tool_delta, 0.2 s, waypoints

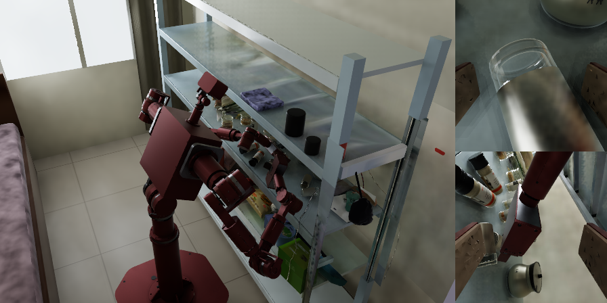R 215 1104 1545, -5 5 100, 32 -95 7, 63. L 300 1220 1734, 66 71 25, 35 0 -94, 68. Base. Camera 1245, 0 56 83, 100 0 0

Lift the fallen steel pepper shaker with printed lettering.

R500500500500500500501 L501499501500500499460
